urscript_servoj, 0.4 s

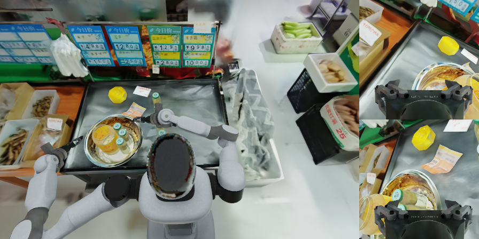R joints -9 80 -42 92 126 -19 53, 495 245 219, 34 66 -67, 25 -75 -61, 101. L joints 153 -34 -99 -99 -98 29 9, 378 637 215, 77 0 -63, 28 -89 34, 101. Camera -177 -28 1324, 52 0 -85, -3 -100 -2
servoj([-0.1526, 1.3998, -0.7312, 1.6075, 2.1939, -0.3372, 0.9186]) # right
rq_move(3) # right
servoj([2.6636, -0.5856, -1.7308, -1.7201, -1.7135, 0.5025, 0.1654]) # left
rq_move(1) # left

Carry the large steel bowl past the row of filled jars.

halt
